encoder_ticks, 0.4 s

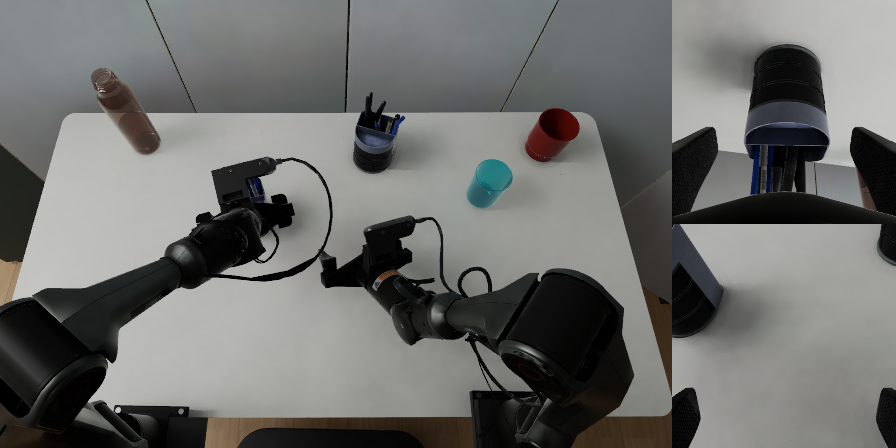R joints 53 109 -31 29 -37 5, 299 -44 84, 69 39 -61, 32 -92 -22, 98. L joints -36 100 -57 44 37 -85, 353 137 125, 53 11 -84, -23 97 -2, 98. Camera 11 -8 863, 40 -1 -92, -3 -100 0
2653,3288,1697,2376,1626,2107,98,1636,3183,1404,2549,2471,1079,98

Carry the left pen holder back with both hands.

2745,3426,1590,2483,1487,1997,99,1653,3242,1400,2600,2441,1025,99
